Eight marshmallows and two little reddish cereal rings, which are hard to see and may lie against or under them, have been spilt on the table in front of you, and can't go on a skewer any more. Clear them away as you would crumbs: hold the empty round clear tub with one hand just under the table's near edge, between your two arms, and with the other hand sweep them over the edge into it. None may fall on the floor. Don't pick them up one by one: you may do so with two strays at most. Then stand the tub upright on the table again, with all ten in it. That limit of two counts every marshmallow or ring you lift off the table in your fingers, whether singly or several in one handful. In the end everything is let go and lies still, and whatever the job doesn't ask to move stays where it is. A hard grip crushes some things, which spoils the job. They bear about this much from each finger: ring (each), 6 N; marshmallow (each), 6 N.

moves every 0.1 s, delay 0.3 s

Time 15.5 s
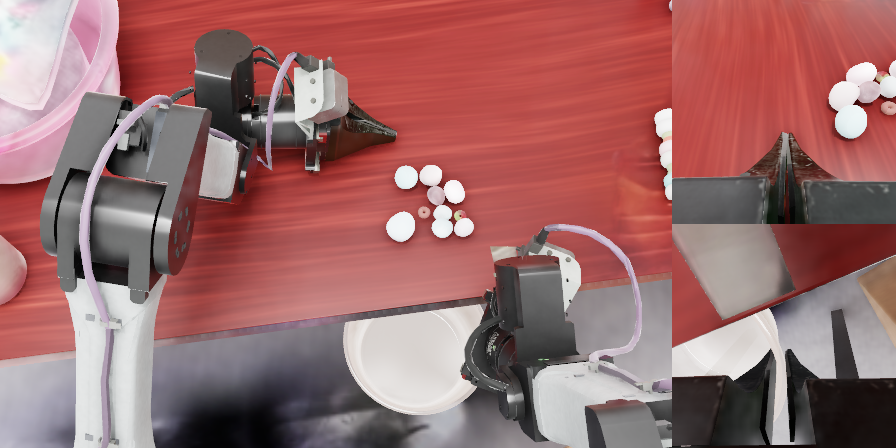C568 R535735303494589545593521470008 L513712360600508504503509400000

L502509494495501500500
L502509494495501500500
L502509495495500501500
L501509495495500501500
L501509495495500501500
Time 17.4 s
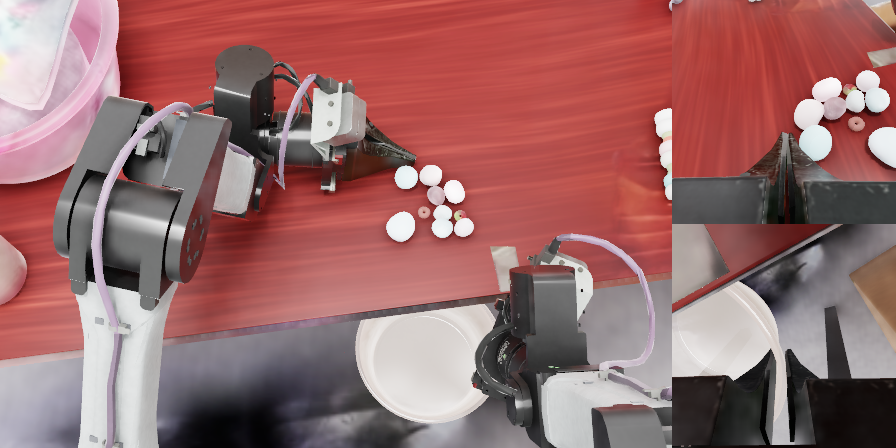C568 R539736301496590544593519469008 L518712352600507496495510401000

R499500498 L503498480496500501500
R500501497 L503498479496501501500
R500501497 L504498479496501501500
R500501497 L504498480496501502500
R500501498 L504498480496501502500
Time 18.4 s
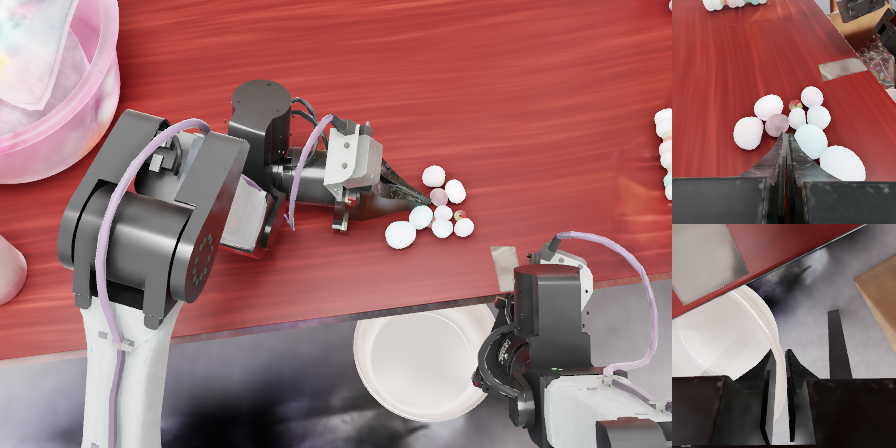C568 R538735301494589546593521471008 L522712339599507489489508401000

L504498480497501501500
L503498480497501502500
L503498480497501502500
L503498480497501502500
L503498481497501501500
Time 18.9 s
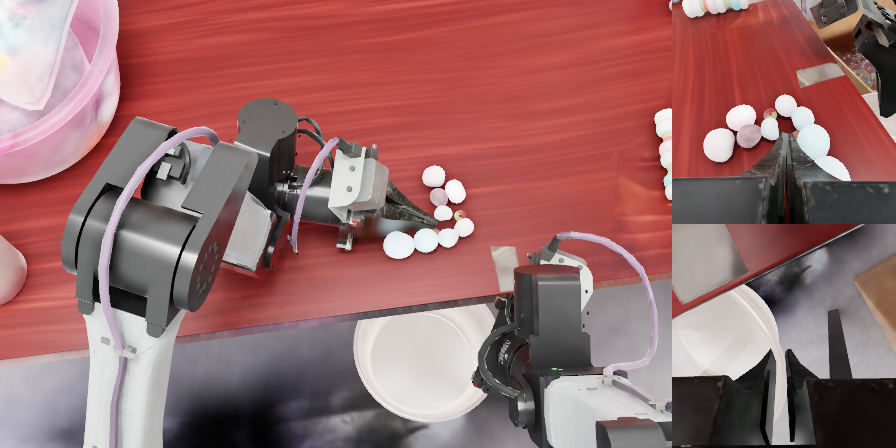C568 R538735301494589546593521471008 L523712333599507486486509401000

L503498482
L503498482498501501500
L503498481497501502500
L503498481497501502500
L502498480497501502500
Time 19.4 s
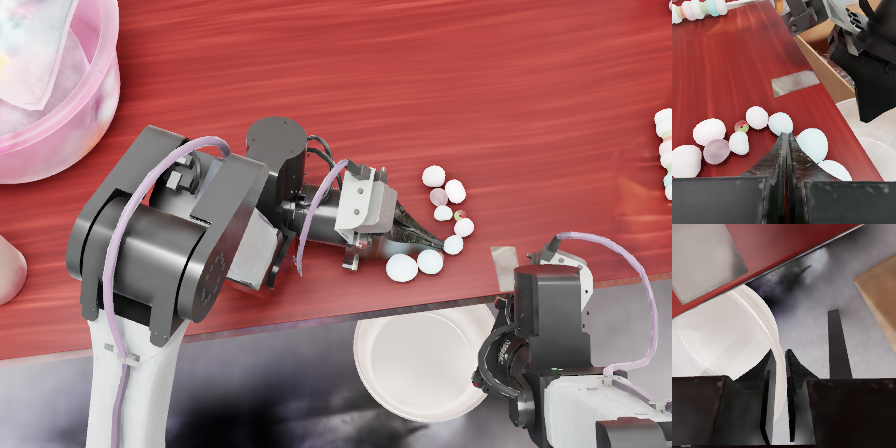C568 R538735301494589546593521471008 L525712326598507482482509402000

L502498481497501502500
L502498482
L502498482498501501500
L502498482
L502498482498501501500
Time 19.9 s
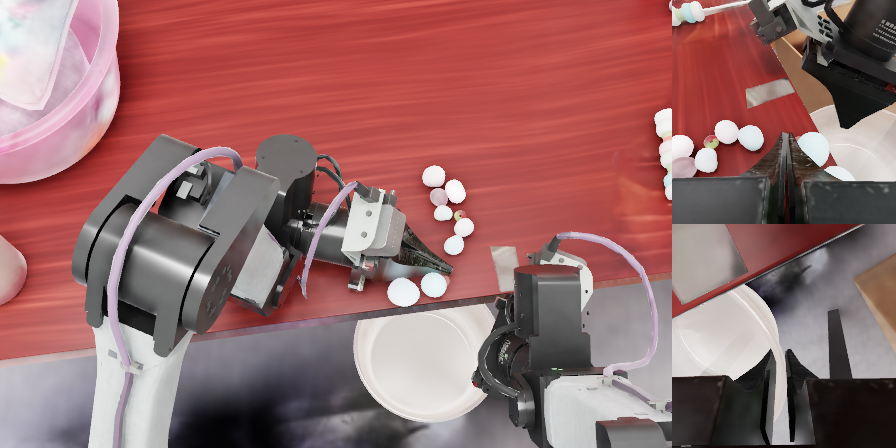C568 R538735301494589546593521471008 L526712320597507478478508403000

L503498481497501502500
L502498481497501502500
L501497480498501502500
L498491481500500502500
L496485483502500502500
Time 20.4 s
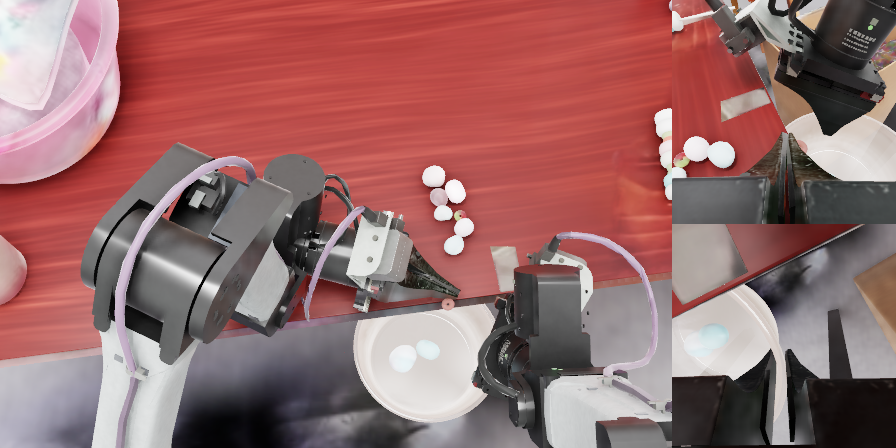C568 R538735301494589546593521470008 L528712312596507474473509404000

L494470488506498502500
L493456495510497500500
L495457502512497499500
L497470519510496499500
L498484534505495500500
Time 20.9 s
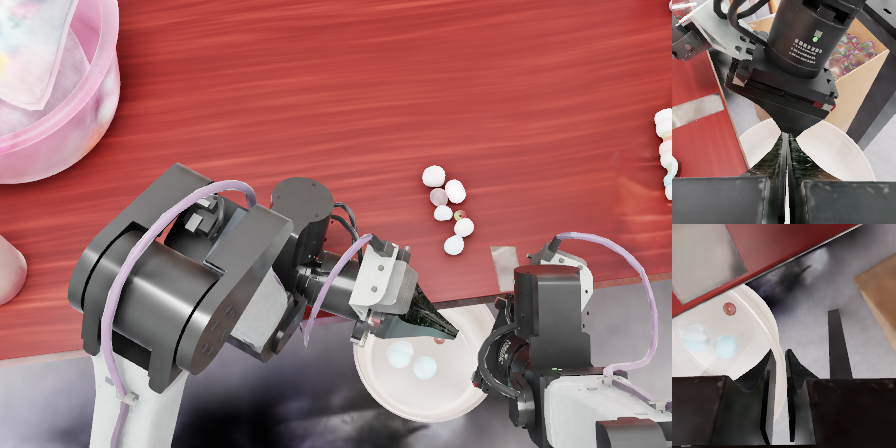C568 R538735301494589546593521470008 L527710303595510470470503405000

L499485547505494499500
R504500501 L499485556505493498500
R507500501 L498490554504494499500
R510500502 L499491552503495499500
R507499502 L498489539503496498500
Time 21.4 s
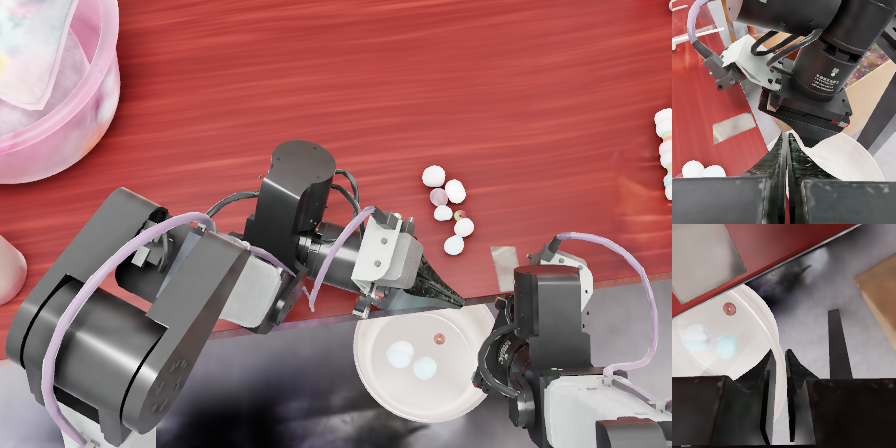C568 R538735301494589546593521470008 L528702311596511473472508404000

R507499503500496499493 L497489539503496498500
R507499503500496499493 L497489542503496498500
R509498504500496500493 L498486551502496497500
R507497506501496500493 L497485541502496497500
R507496507502496500493 L496485539501497498500
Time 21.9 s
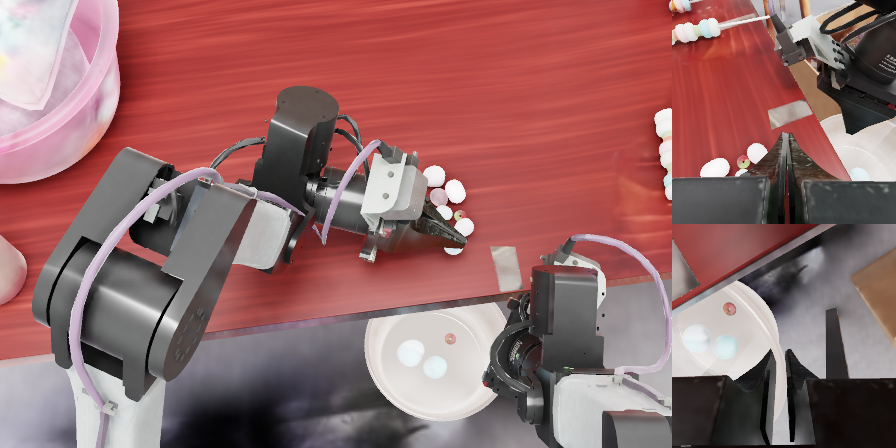C568 R542736301496589545592521467008 L530704328597512479478506403000

R507496509502496500493 L497485541501497498500
R509496510502496500493 L498484550502496497500
R507496510502496500493 L495485540501497498500
R508495511502496500493 L494487539500497498500
R509495511503496500493 L496486542500497498500
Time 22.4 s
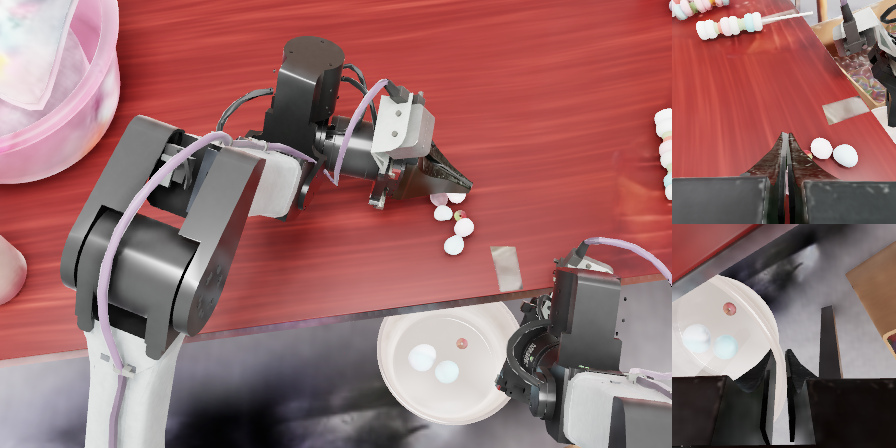C568 R545737300496590543592521466008 L532703345598510483482506402000

R510495511503496500493 L497487548501496498500
R507495509502496500493 L494487536501497498500
R503495510502495500493 L495496523
R501495509502495500493 L497503514
R501495508502496500493 L499507512502500498500
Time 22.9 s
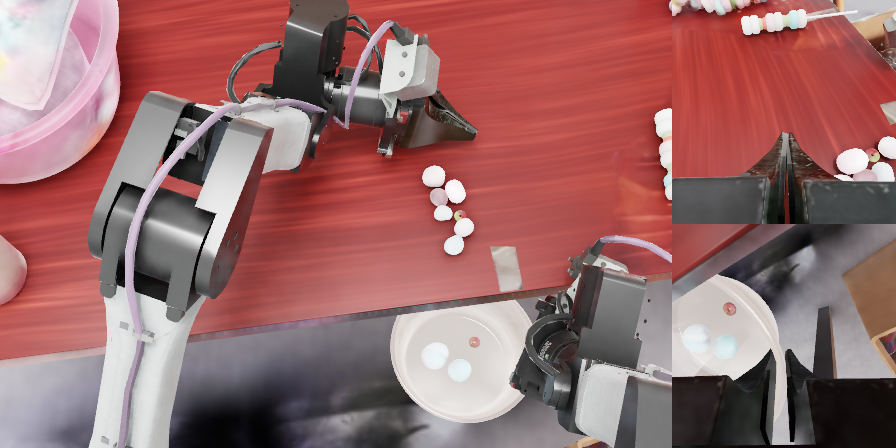C568 R548737300496590543592521466008 L534705358599510486485504401000

R501496507502497500493 L499500511505500498500
R501495508502497500493 L500492511508500497500
R501496507 L500489510509500497500
R501497505 L500492510509500497500
L500495509508500497500
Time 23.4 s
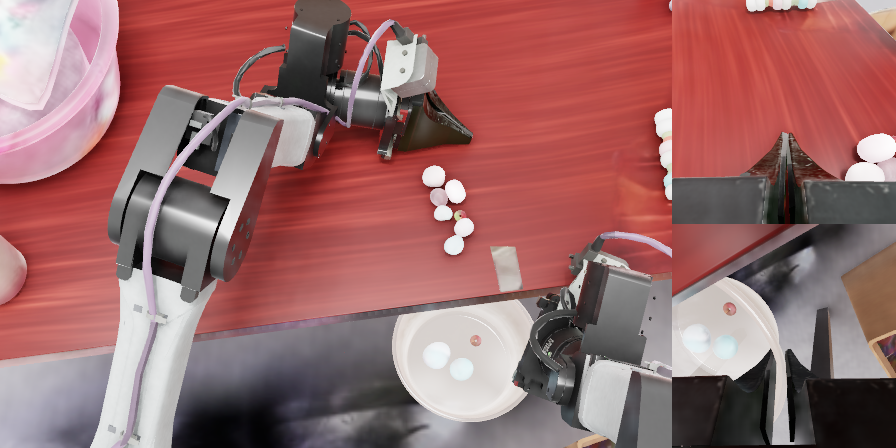C568 R549736301495590544593521469008 L534712360598510486486497401000

L500497508507500498500
L501500507505499498500
L501503506504499499500
L501504506504499499500
L500504506503498500500
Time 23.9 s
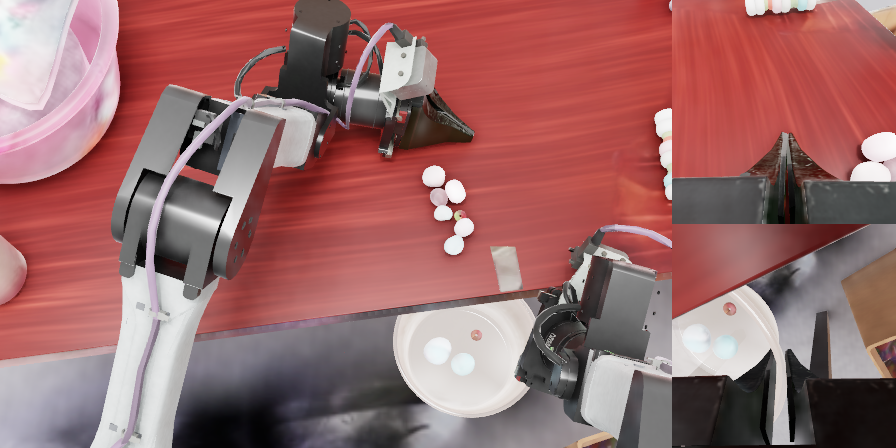C568 R549736303494589544593521471008 L534712360598508484484502401000

L500504506502497500500
L500504506502497501500
L499504505501497501500
L499504505501497501500
L499504505
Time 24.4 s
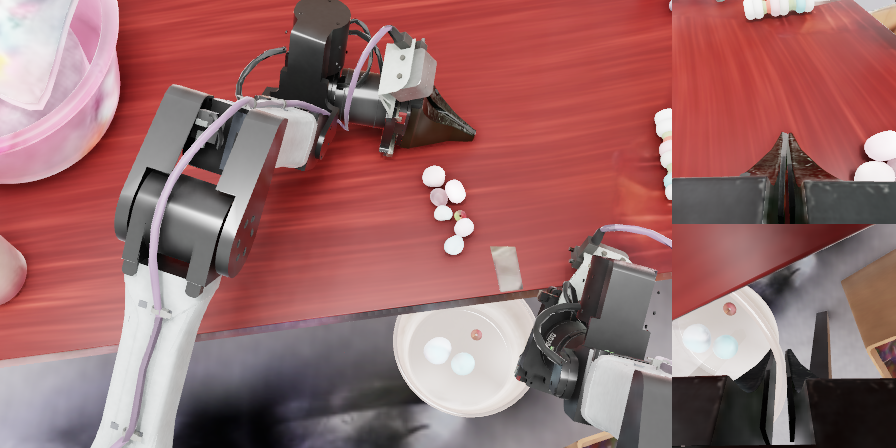C568 R549735303494589545593521471008 L535712360598507483483504402000

L499504504
L499503504
L500502499
L501501494501499501500
L502500490
L503499485
L504499481499500501500
L505499477497502501500
L504498477497502501500
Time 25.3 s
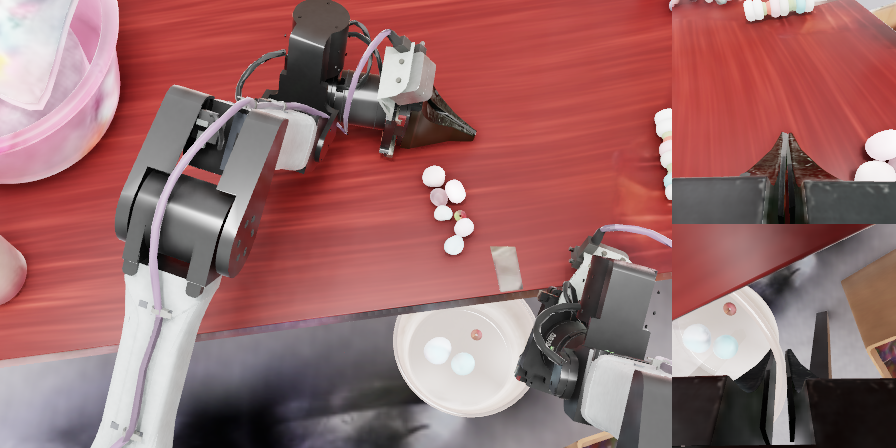C568 R549735303494589545593521471008 L535712360598507484484508402000

L503499476496502502500
L503499475495503502500
L502499475495503502500
L502499475495503501500
L502499474496503501500
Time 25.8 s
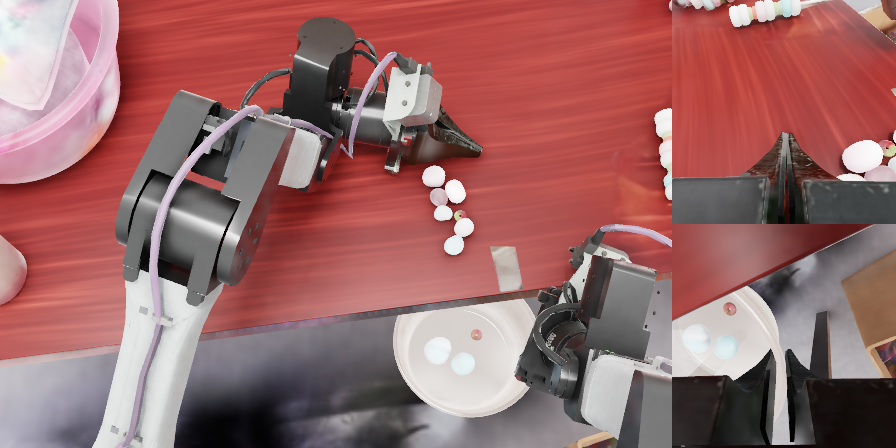C568 R549735303494589545593521471008 L536712354598507483482510402000

L502499474496503501500
L502499474495503502500
L502499474494503502500
L502499474494503502500
L501499473494503502500
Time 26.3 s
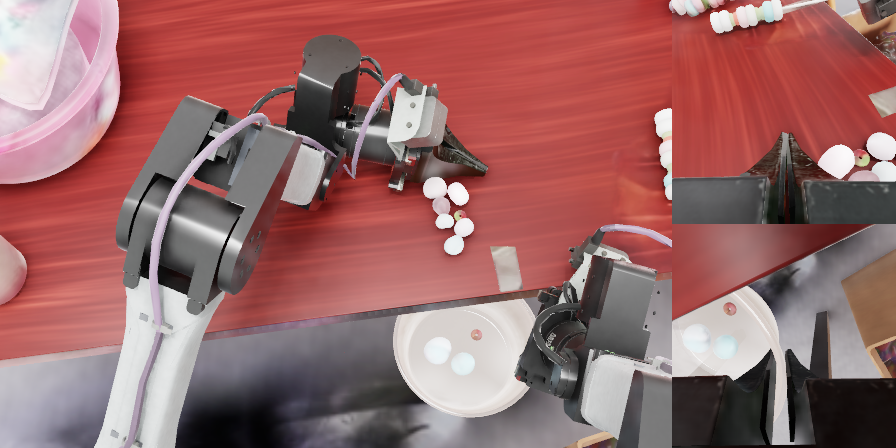C568 R549735303494589545593521471008 L537712348598507481480511403000

L501499473495503502500
L501499473495503502500
L502499474495503502500
L502499474495503502500
L501499474495503502500
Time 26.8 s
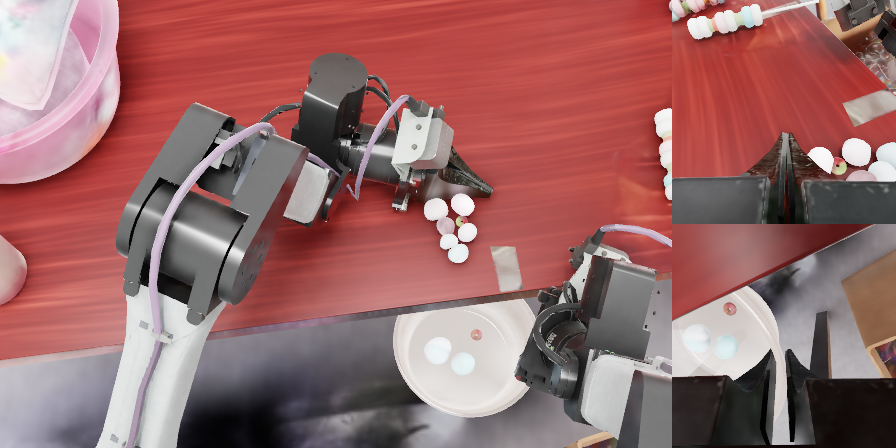C568 R549735303494589545593521471008 L538712341597508478477511403000

L501499473495503502500
L501499474495502502500
L501499474495502502500
L501499474494502502500
L501499474494502502500
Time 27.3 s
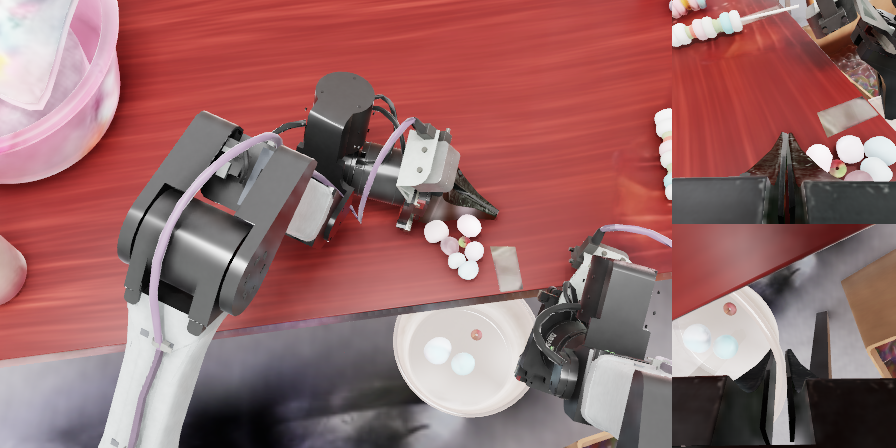C568 R549735303494589545593521471008 L539712335597508476475511404000

L501499474494502502500
L501499474493502502500
L501499474493502502500
L500498474493501503500
L500498474493501503500
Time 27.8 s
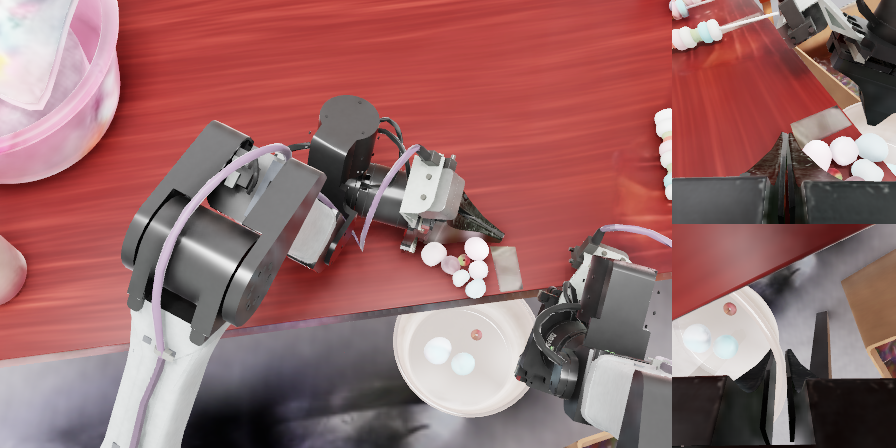C568 R549735303494589545593521471008 L540712329596507474473513405000

L500499474493501503500
L500499475493501503500
L500499475493500503500
L500498475493500503500
L500498474494501502500
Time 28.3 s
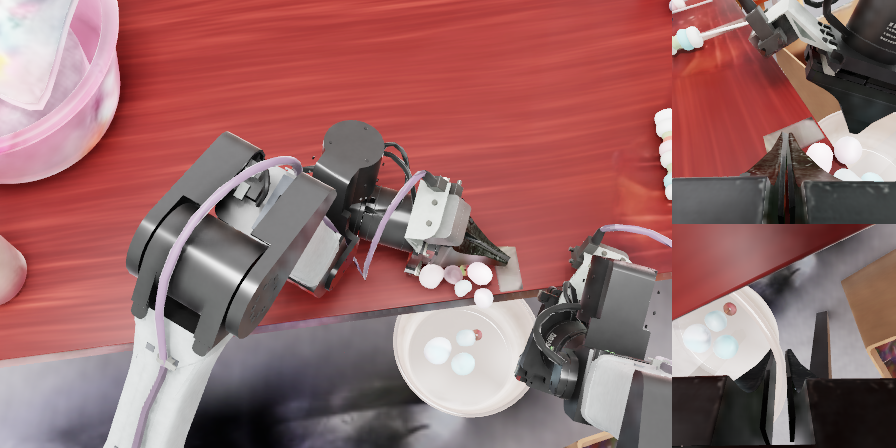C568 R549735303494589545593521471008 L541712322596507473472513405000

L500498474494501502500
L499498474495501503500
L499498473495501503500
L493485474498500504500
L488472478502499503500
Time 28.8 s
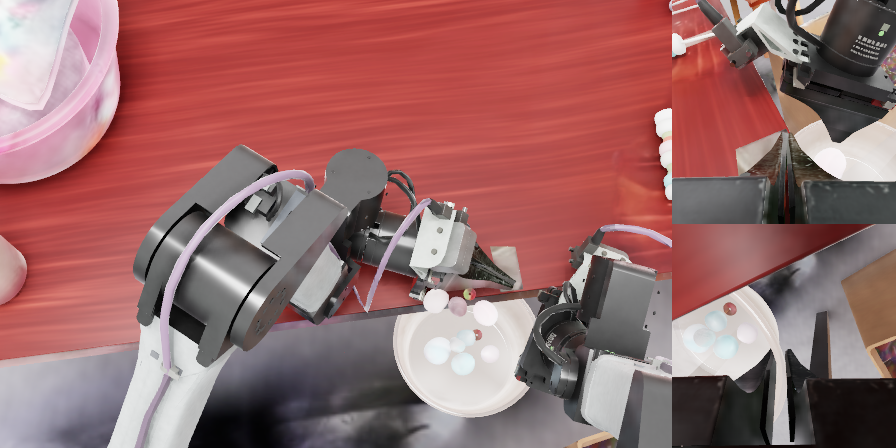C568 R549735303494589545593521471008 L542712315596507473472513405000

L476465490503496505500
L469459504506493505500
L465461511507492506500
L458469516504490508500
L456477514501489510500
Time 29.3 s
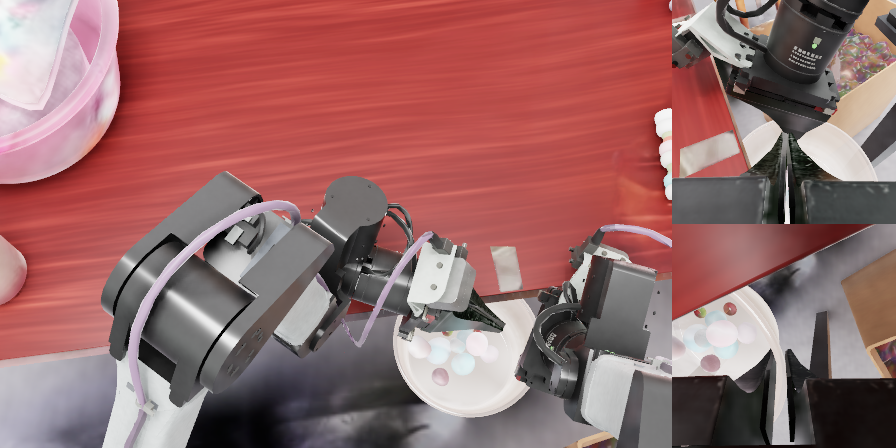C568 R549735303494589545593521471008 L537708305595514473472505404000

L454481512499489511500
L465483507500493507500
L466480507501493507500
L465475511502493507500
L461469516504491507500
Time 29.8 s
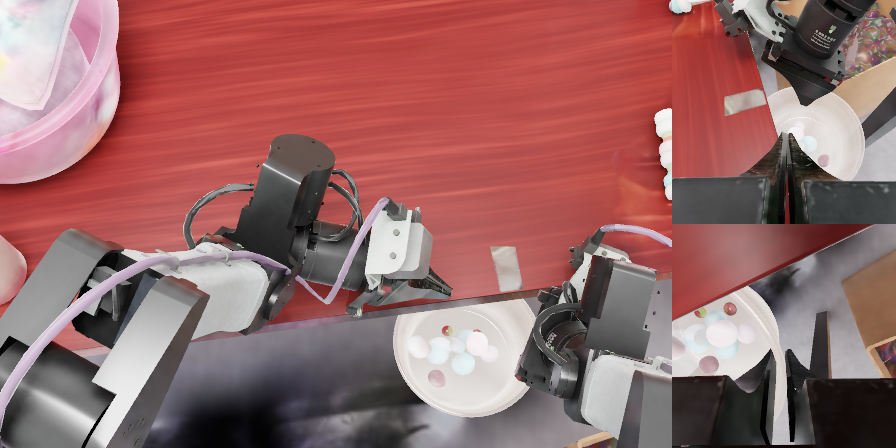C568 R549735303494589545593521471008 L522702312595527487487501401000

L469468514505493505500
L473473508504495504500
L476476505503496504500
L477474508504496503500
L480471509506496502500
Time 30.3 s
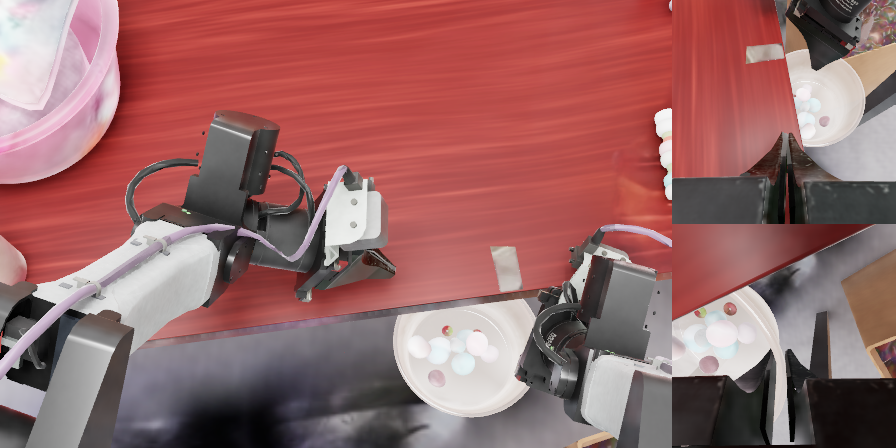C568 R549735303494589545593521471008 L510700316593538496497496400000

L484471508507497501500
L487472506507498500500
L489472507508498499500
L490472508508498499500
L490471509509498499500
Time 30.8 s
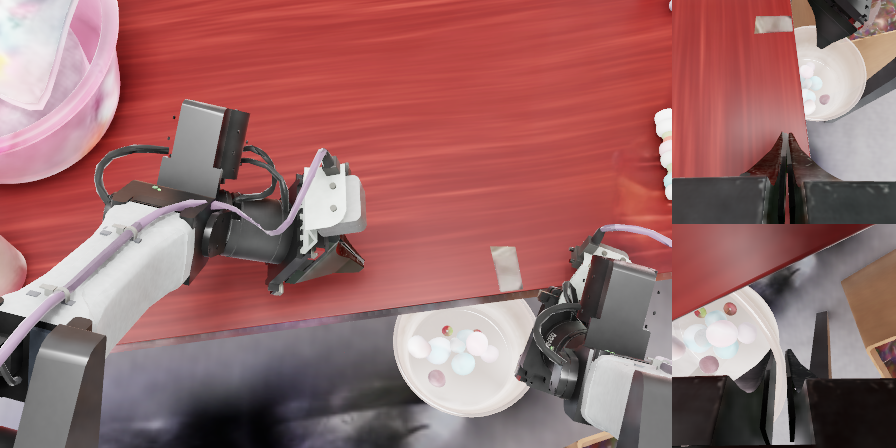C568 R549735303494589545593521471008 L503699318589545499503492400000

L490470510509498498500
L492471509509499498500
L495472507509500497500
L498473506510500497500
L498474506509500496500
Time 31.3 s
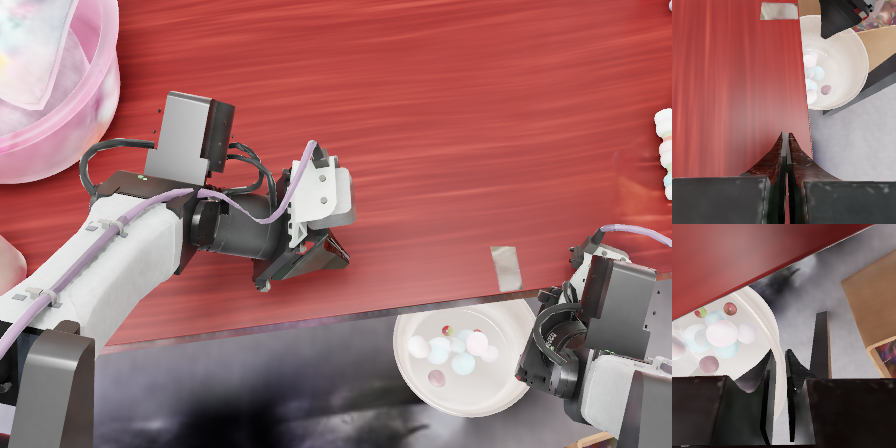C568 R549735303494589545593521471008 L499698319588548501506491401000

L498474507510500496500
L499474506509500496500
L500476506509500496500
L501481504506501496500
L502489502503501497500
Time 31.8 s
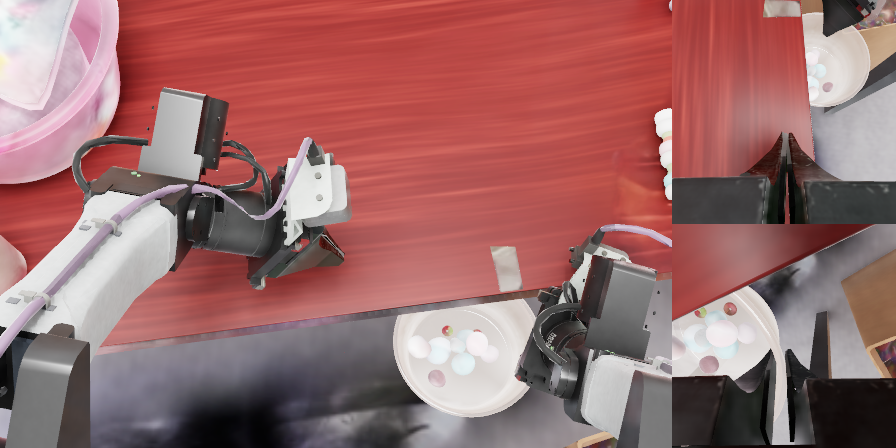C568 R549735303494589545593521471008 L498697319587549503507493401000

L502495500
L502498498
L501499498
hold
hold
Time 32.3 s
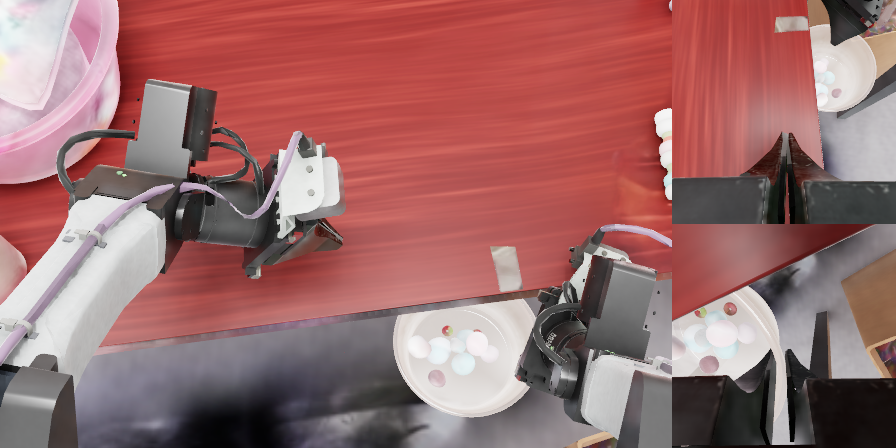C568 R549735303494589545593521471008 L498692321589546506507499400000

hold
hold
R501501493499492500493
R501501486497484500493
R500502479495477500493
R496502474492472501493
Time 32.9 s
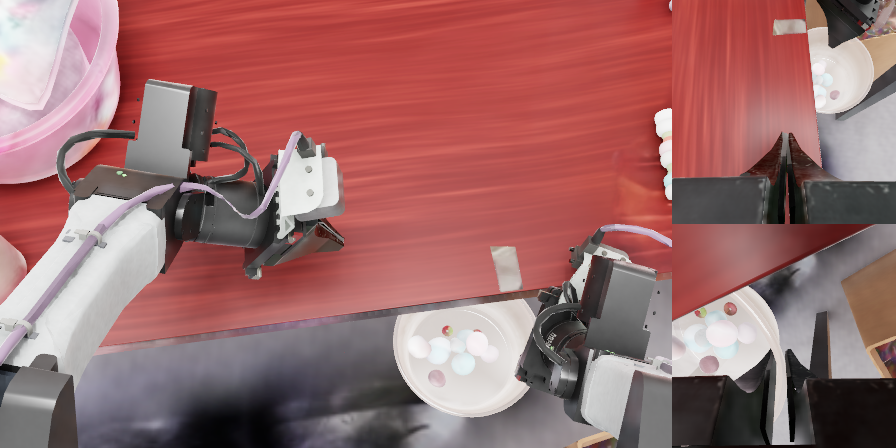C568 R549735303494589545593521471008 L499691321589545505506499400000

R494497474492470502493
R492491475493469503493
R490471481495475504493
R488455484497481505493
R487439485498487506493
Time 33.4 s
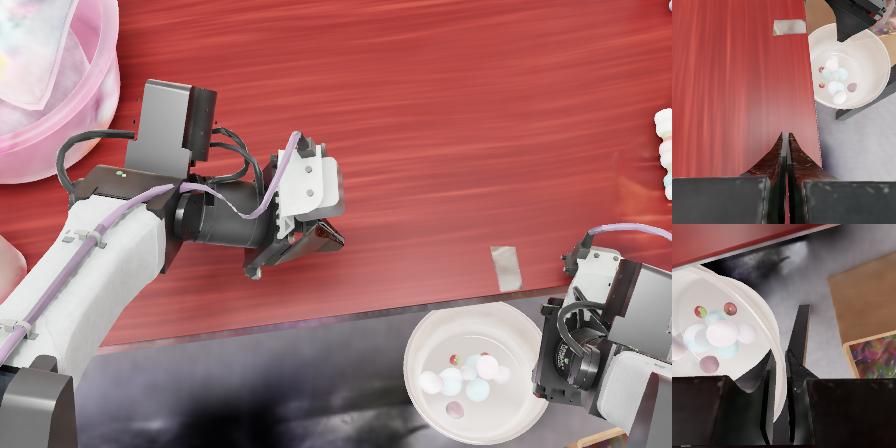C568 R552735298487591539598517492008 L499691321589545505506499400000

R485433483497492508492
R483431485495494509493
R481433487494495509493
R478459496491496509493
R477482507490497509493
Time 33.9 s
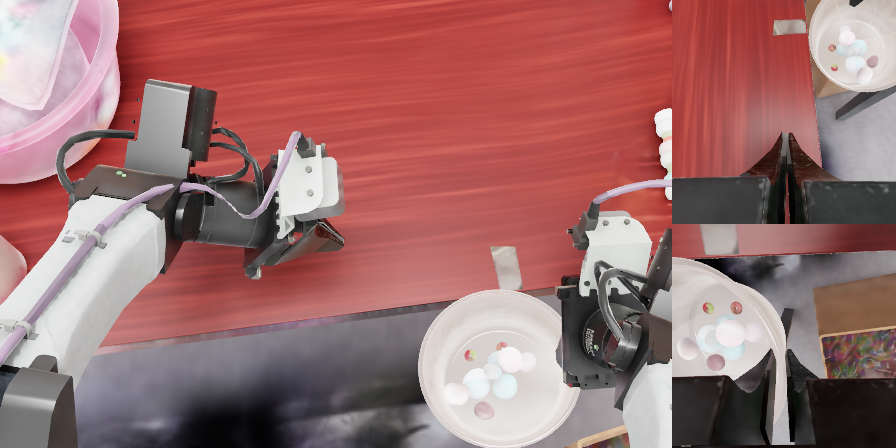C568 R554708302484588545599513511008 L499691321589545505506499400000

R476498518489498508493
R482502516491500507493
R487501524495501504493
R490500534498502502493
R490503544
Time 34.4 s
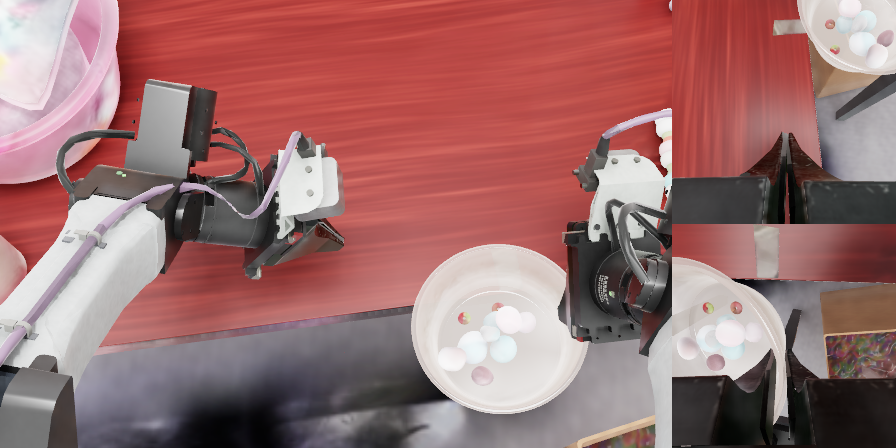C568 R550697307478589541597518514008 L499691321589545505506499400000

R492504537
R492504538
R491503540
R490504547
R491505538
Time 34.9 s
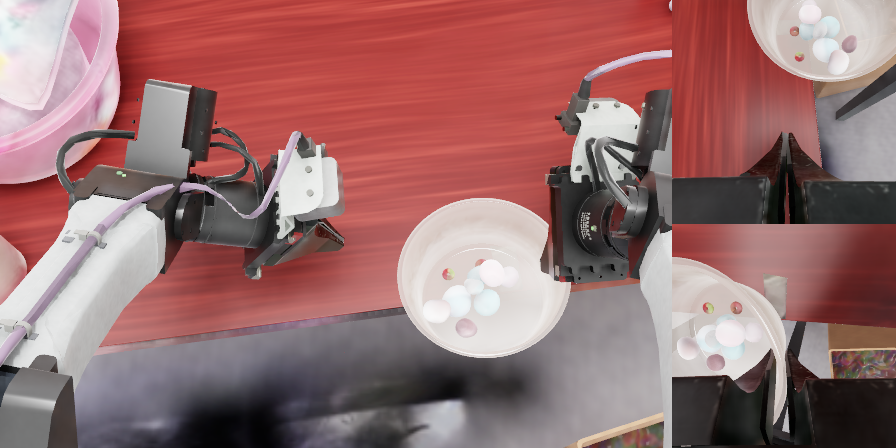C568 R547697319476589538597521513008 L499691321589545505506499400000

R491507536
R491508534
R490509535
R490510531
R492509520
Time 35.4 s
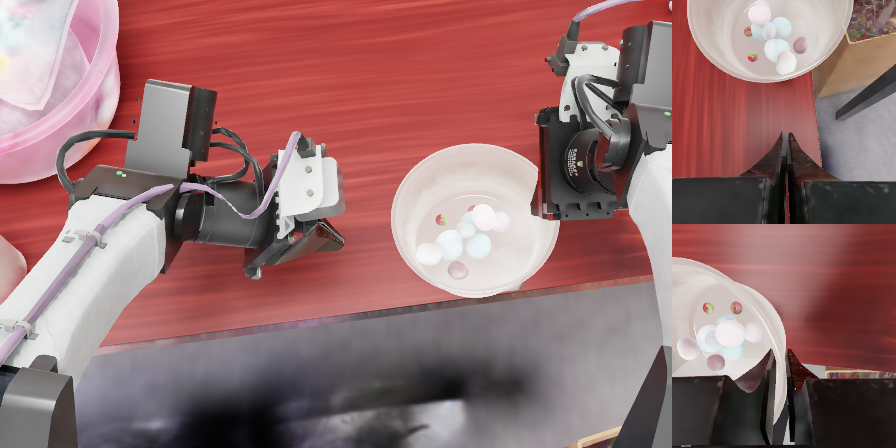C568 R546697335476589539597521512008 L499691321589545505506499400000

R493513513
R493517508
R493519507
R493520506
R493520504
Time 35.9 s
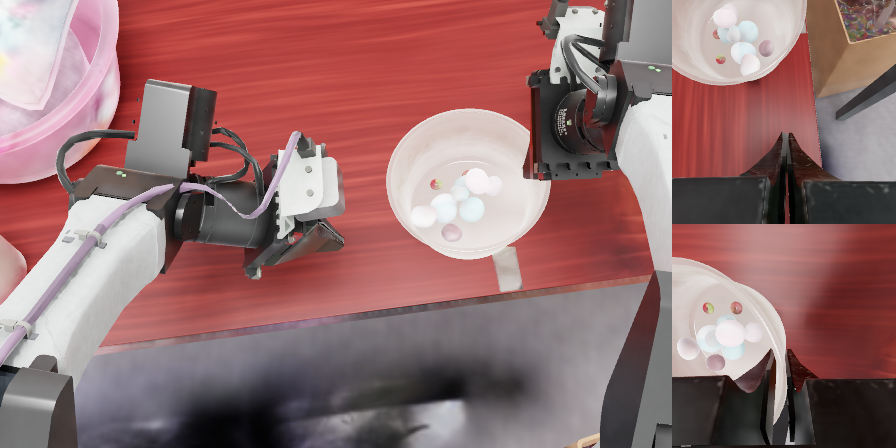C568 R546699344477589540597520512008 L499691321589545505506499400000

R493520503497499501493
R492521501497499501493
R492522500496499501493
R492520498496499501493
R492519496496499501493
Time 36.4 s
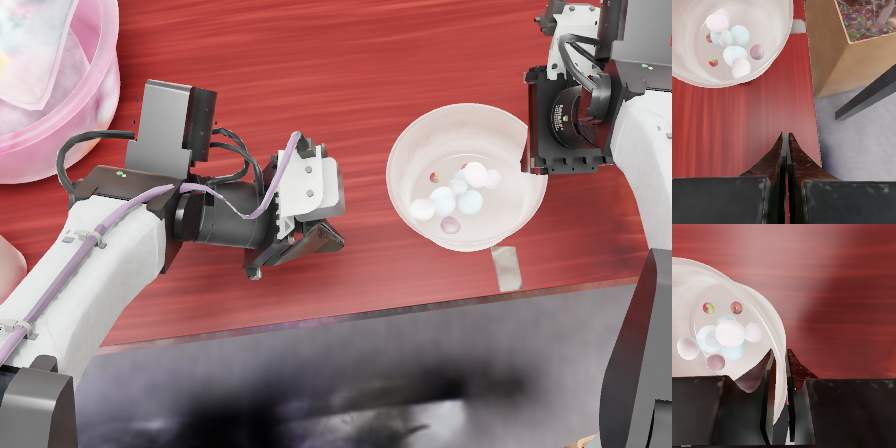C568 R546701347477588541597520512008 L498691321589545505506499400000

R492519496496499501493
R492519495495499501493
R492518494495499501493
R492518494495499501493
R493517493495499501493
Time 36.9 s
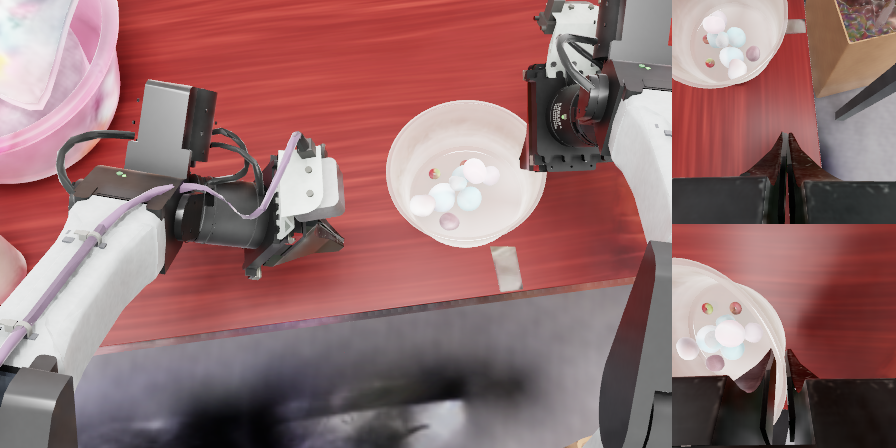C568 R546702348477588542597520512008 L498691321589545505506499400000

R495513492495499501493
R497509492496499500493
R498505494497499500493
R498504495
R499503495
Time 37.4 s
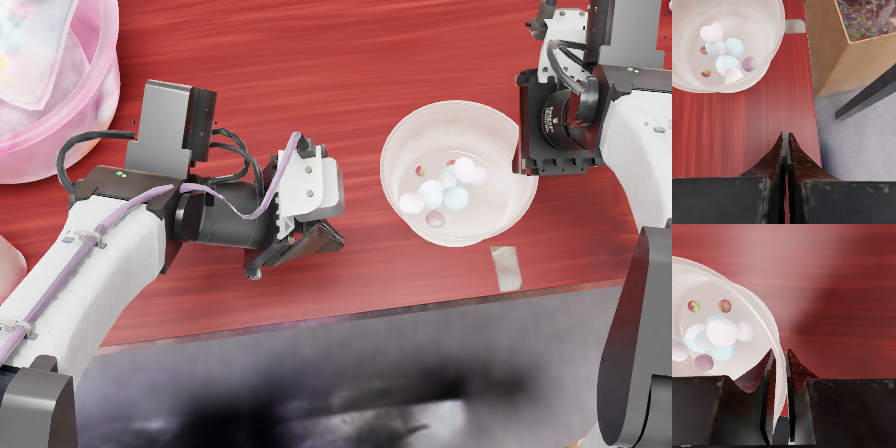C568 R544705348476588541597521512008 L498691321589545505506499400000

R500503495
R500502496
R500502496
R500501497
R500501498
R500501498
R500501498
R500501498
R500501498
R500501498
R500501498
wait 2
R500500498499500500532
R500500498499500500532
R500499501500500500524
R502492508505500500500
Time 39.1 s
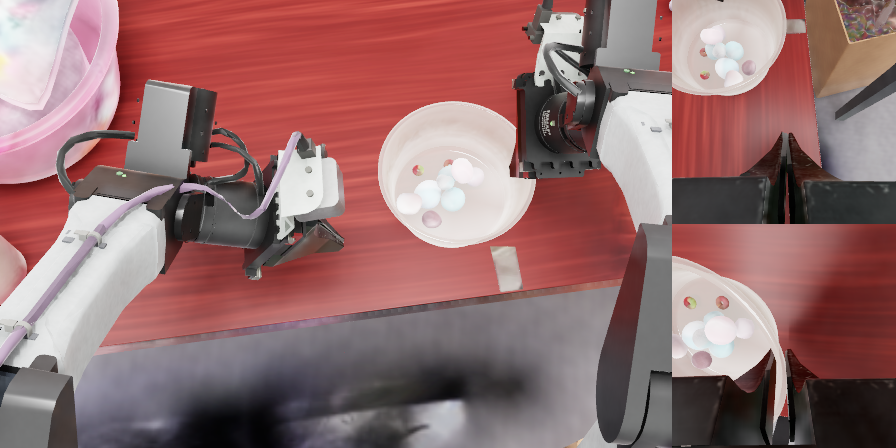C568 R544707347476589539597521512011 L498691321589545505506499400000

R503489512507500499500
R503489512506500500500
R503489512506500500500
R505477512506500500500
R507465512506500500500
R509454511505500500500
R511451504503501500500
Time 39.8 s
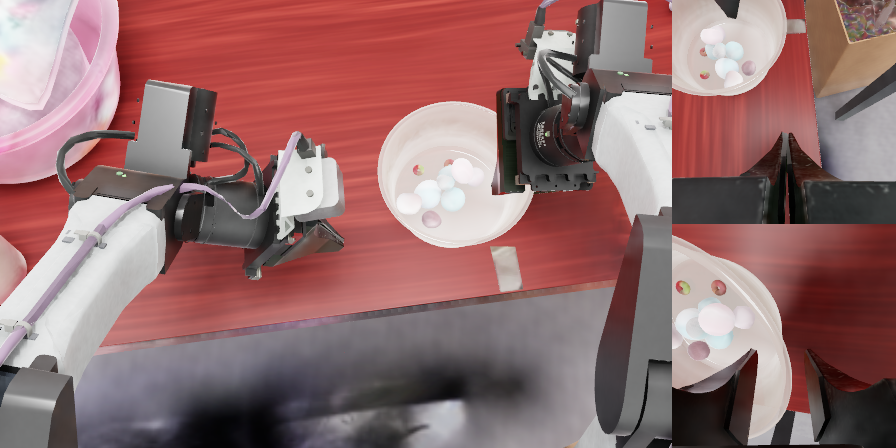C568 R543709344475591533597523512039 L498691321589545505506499400000

R513453498500501501513
R514457493498501501513
R510471491497500501508
R504483490497500502500
R500492489497499502500
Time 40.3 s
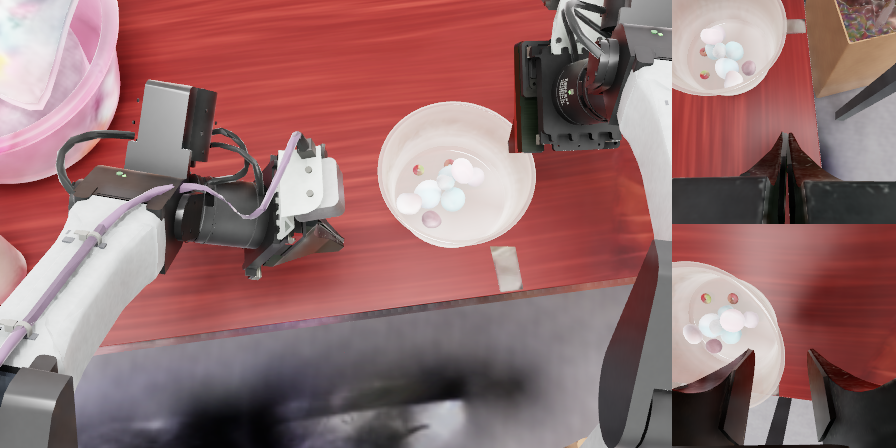C568 R547693350477589540597520513051 L498691321589545505506499400000

R499493492
R500492495
R500491496
R500492498
R500492499
